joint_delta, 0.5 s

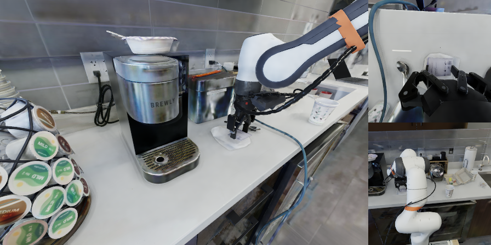R joints -1 29 16 -105 -9 131 17, 620 149 35, -5 2 -100, -3 100 2, 73. Camera 328 606 370, 73 -47 -50, -54 -84 1

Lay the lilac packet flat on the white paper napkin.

R515516489531476509528515
